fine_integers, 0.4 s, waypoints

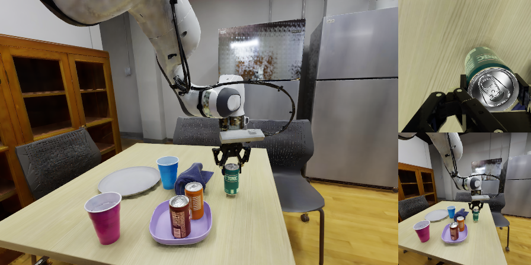R 653 -265 96, 1 -1 -100, -35 94 -1, 58. Camera -16 -301 427, 94 22 -26, 21 -98 -4
65303,-26494,9551,-5612,30867,-109,5807

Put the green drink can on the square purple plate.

60922,-22265,22167,-11027,29471,32,1784
